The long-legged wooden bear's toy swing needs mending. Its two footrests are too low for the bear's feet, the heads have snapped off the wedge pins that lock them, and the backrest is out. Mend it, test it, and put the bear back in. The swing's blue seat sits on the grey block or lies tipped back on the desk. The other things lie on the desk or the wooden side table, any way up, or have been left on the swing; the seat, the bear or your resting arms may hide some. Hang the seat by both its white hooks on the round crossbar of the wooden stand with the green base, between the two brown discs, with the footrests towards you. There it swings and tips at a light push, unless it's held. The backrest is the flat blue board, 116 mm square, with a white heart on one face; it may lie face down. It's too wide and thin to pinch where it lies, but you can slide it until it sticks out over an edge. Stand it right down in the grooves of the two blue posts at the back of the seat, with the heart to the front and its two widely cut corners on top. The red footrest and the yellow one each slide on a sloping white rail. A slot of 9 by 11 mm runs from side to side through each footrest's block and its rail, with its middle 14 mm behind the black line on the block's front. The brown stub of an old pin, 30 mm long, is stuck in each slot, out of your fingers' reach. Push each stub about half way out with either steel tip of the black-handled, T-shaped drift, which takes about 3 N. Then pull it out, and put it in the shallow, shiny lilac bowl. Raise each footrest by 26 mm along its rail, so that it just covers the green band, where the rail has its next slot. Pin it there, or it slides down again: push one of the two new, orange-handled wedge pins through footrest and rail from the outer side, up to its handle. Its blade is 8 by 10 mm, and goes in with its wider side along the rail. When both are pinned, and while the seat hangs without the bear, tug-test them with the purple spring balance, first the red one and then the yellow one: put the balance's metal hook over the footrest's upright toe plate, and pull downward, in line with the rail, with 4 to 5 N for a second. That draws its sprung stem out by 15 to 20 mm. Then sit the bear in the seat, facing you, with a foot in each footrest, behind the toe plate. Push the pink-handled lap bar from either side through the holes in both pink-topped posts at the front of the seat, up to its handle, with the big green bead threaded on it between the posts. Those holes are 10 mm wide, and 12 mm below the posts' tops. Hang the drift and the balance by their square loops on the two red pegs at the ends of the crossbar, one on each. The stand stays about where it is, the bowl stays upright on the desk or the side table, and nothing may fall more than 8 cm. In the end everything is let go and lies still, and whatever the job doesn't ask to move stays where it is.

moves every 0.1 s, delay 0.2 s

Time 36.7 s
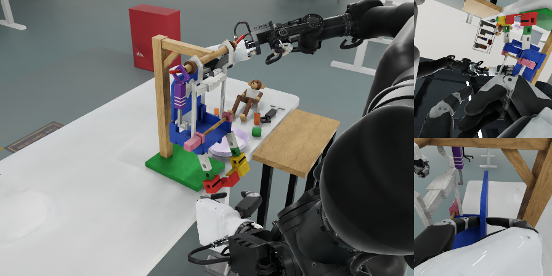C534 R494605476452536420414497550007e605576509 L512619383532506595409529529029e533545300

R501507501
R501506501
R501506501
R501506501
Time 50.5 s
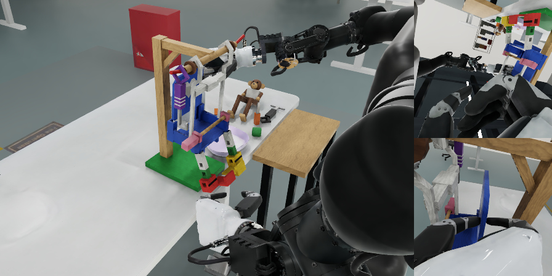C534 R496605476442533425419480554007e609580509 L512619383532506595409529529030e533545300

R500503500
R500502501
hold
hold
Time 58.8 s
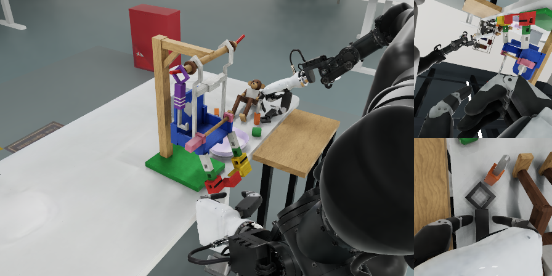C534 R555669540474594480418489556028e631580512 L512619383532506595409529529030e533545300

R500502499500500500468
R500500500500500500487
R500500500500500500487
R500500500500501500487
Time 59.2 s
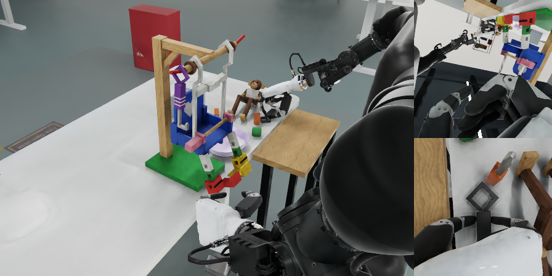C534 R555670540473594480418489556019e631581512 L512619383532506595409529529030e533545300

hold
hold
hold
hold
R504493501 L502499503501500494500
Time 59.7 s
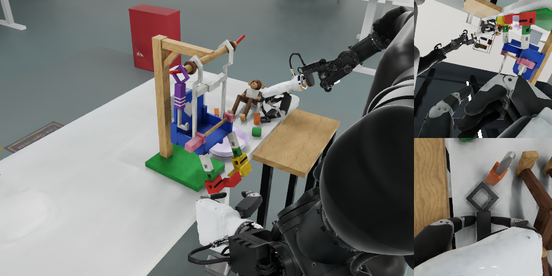C534 R555670540473594480418489556019e632580512 L512619383532506595409529529030e533545300

R507486501 L504499506502500488500
R513478502499499501490 L505496513503499481500
R517473500 L507495517504499475500
R510468484495495503490 L511493523503500472500
R499464467491491505490 L511493525502500470500
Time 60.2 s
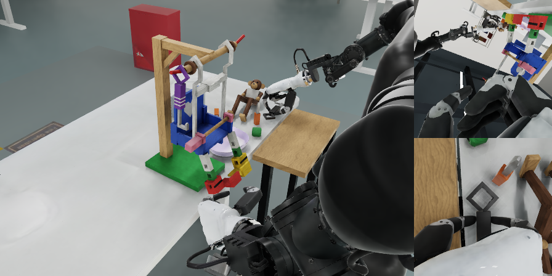C534 R560663539474594478417490555019e636575513 L514619387529494595420552528030e532545301

R492460457488488506490 L513490528501501470500
R492459456488488506490 L514490529500501470500
R491458456488488507490 L515489531499500470500
R491459455487488507490 L515490531498500470500
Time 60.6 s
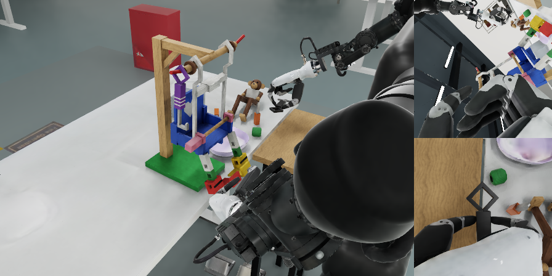C534 R559649522473587458410493544019e643567513 L518616397521481596451583527030e526545305

R491459455487488506490 L516489531498500470500
R490459455487488506490 L517489531498500470500
R490459455487488507490 L517490531498499470500e480505522
R490460455487488507490 L518490530497499470500e481508522
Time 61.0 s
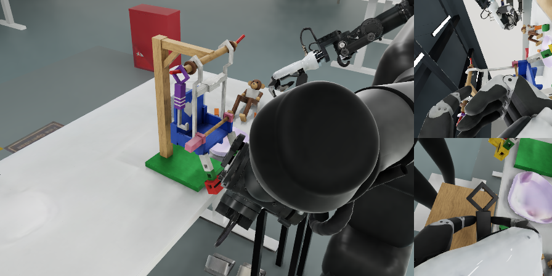C534 R557633502475574437405493529019e646562513 L524612409507477597492597523030e518545312

R490460454488488507490 L519496525496498468500
R490460453488487507490 L519493528497498469500
R490460452487487507490 L520492529498498469500
R490461452486487507490 L521493528498498469500
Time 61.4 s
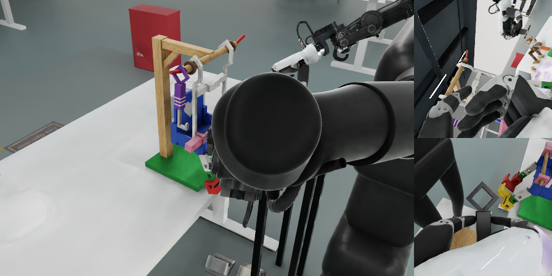C534 R554618483482559421402489514019e645561513 L529608421492480598535591521030e511548322

R490461451486487507490 L520493527498498469500
R490461451487488507490 L521493527498498469500
R491465455488489506490 L521492527499499469500e490526522
R493469459489489505490e483516501 L521492527499499468500e492531520
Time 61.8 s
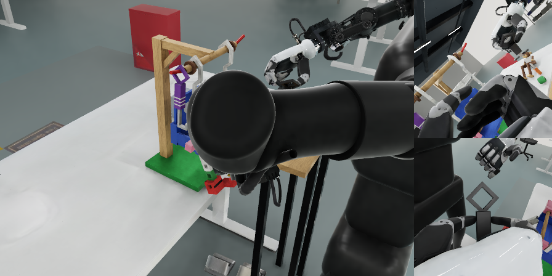C534 R550603464492540409402481500019e640563514 L536603433479489597570567523030e505554332

R494476469492492504490e487516500 L518496524497499470500
R496484478494495503490 L518495523498501473500
R498493490497498501490 L514495518499501480500
R499497497 L511497513499501486500e501524505
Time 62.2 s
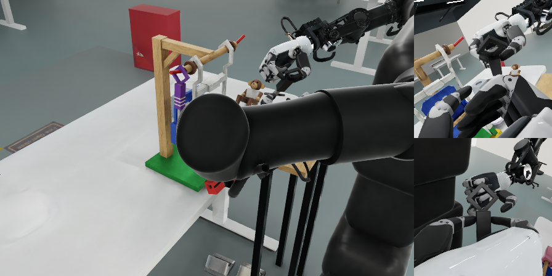C534 R548593451501529404403476492019e635567515 L543600443475500597591533524030e502563339

L506498507500501493500e502518499
L502505500499500496500
L501503500
L500501500
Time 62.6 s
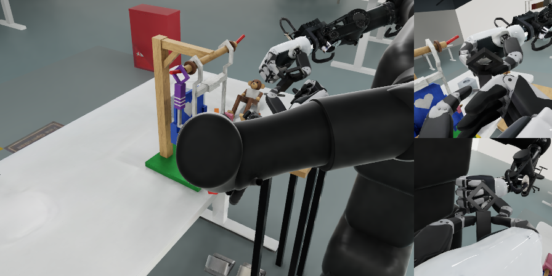C534 R548592451502528404403476491019e634568515 L545598447476503597595521523030e502569342

hold
hold
L499501508
L497502517
L498501519500500499500
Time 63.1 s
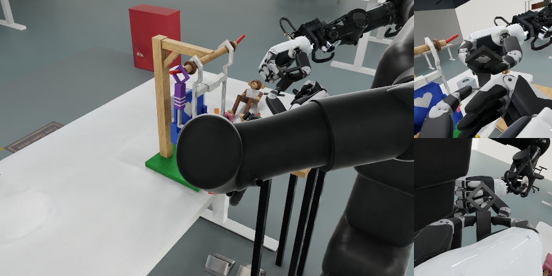C534 R548592451502528404403476491019e634568515 L545599447476504597595521523030e502570343

L499500517e502517506
L499500512e503519501
L499506507
L500502504499500499466
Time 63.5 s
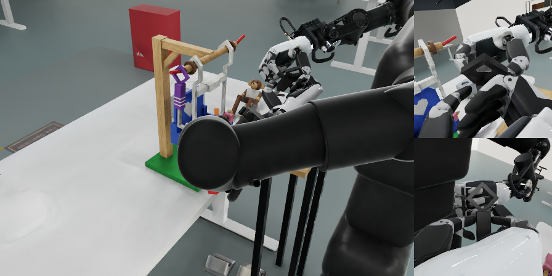C534 R548592451502528404403475491019e634568515 L544599454476504597595520523031e502573347

L501499502500500500466
L500499501501500500486
L500499500501500500486
L501499500500500500486
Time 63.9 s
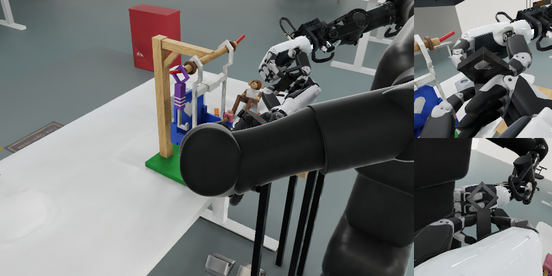C534 R548592451502528404403475491019e634568515 L544600455476505597595520523020e503575347

hold
hold
hold
hold
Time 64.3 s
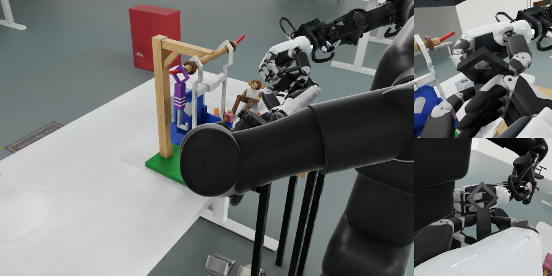C534 R548592451502528404403476491019e634568515 L544600455475505597595520523020e503575347

hold
R500500500500500500527
R500500500500500500527
R500500500500500500516
R500500500500500500505
hold
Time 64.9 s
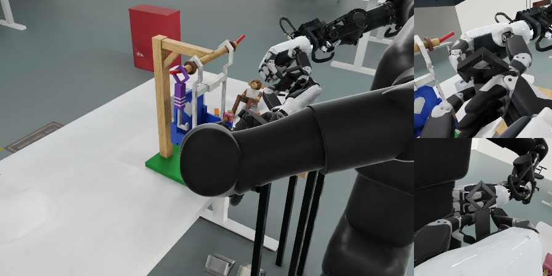C534 R548592451502528404403475491032e634568515 L544600455476505597595519523020e503575347

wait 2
R500497511
R500494521
R497500531499504497500
R495507534497507493500 Le503509495
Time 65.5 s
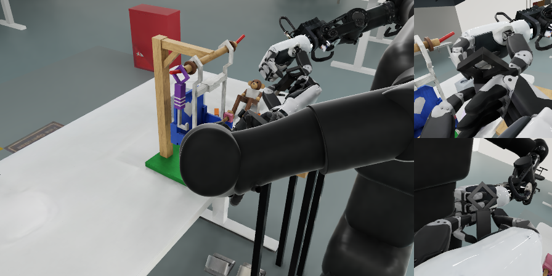C534 R548591454502527404404475491032e634567515 L544600455476505597595520523020e503576347

R493527537494514489507 L495508499499496498490e506517491
R493544537492519486507e514518496 L490521496497491496490
R490559526494520484507e509524495 L484526494496485494490
R484561515495520485506 L480531491495481492490
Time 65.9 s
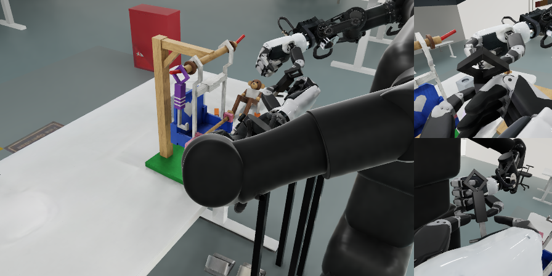C534 R544599469488521403401488510035e636569514 L542603455470506595594518528019e505580344

R479561503495518483506 L476539487493478489490e518533479
R475560498495516481505 L474542486493476487490e522535479
R473557496493516482500 L474547485493476486490
R472556496491516482500 L475546487493476486490
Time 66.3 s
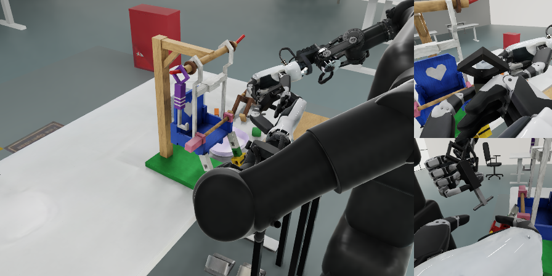C534 R535622473466520408408512537038e634579512 L531617451444519581583510555019e510590339

R477550497490513484500 L477542490494478488490
R481540498490511488500 L483538493496481490490e529534495
R485525491494507493500 L488529497497486493490e528530496
R488513482498502497500 L496525497497490493490
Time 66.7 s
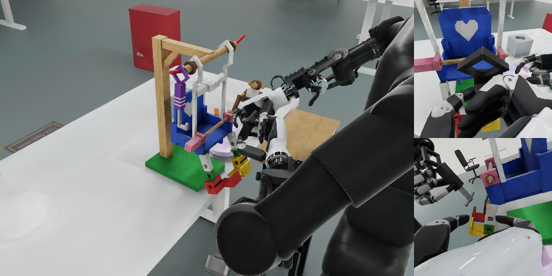C534 R524641473452517414422536551038e626589508 L520632447426533558562503578019e517601337

R490506479 L498512499499495496490
R491506481 L499503500
R495504489500499499460
R499502495500499499460 Le506504497
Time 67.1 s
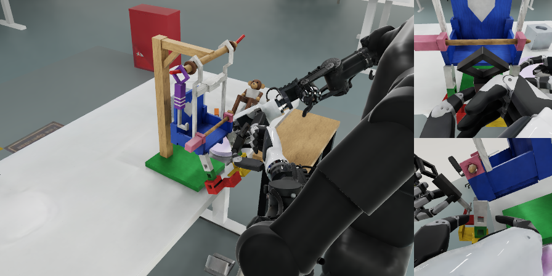C534 R519644466450517415424539552038e621594506 L519639446423539551556502583019e523607336

R501502500500500499484 Le506504497
R502503500500500499486 L502501499
R502503500500500499486
R502502500500500500486
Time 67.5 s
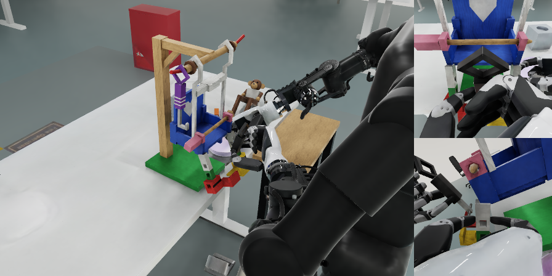C534 R518644465451517415424539552020e620594505 L519639446423539550556502583019e524608336

R501502500
R501502500
R501502500
R501502500
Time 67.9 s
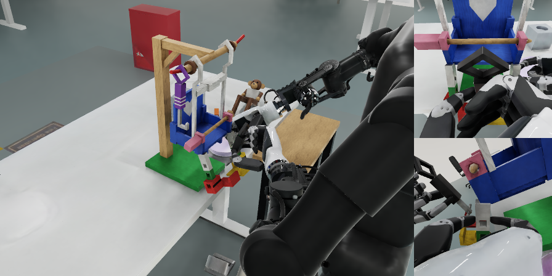C534 R518644465450517415424539552020e620594505 L519639446423540550556502583019e525608335

R501502500
R501501500
R501501499
R501502499
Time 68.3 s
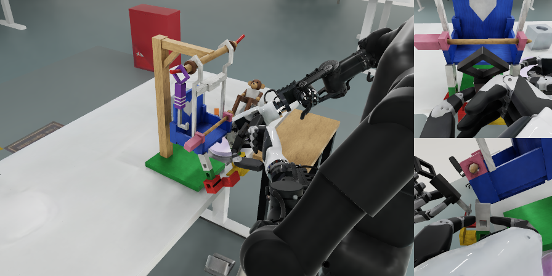C534 R518644465450516415424539552020e620594505 L519639446423540550556502583019e525608336

L497509502500499501490
L495518504
L494525505500498501490
L495526505
L495519500500499501490e512510502
L493511494e509505495
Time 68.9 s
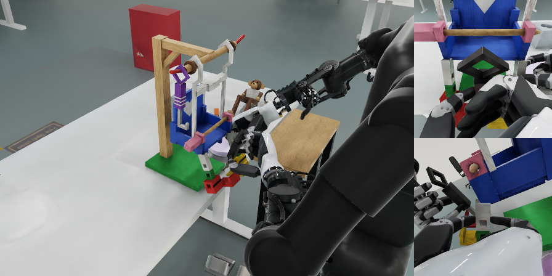C534 R518644465450516415424539552020e620595505 L516647448421538549554502584019e527611338

L494507492
L495504493
L494502494
L495502494
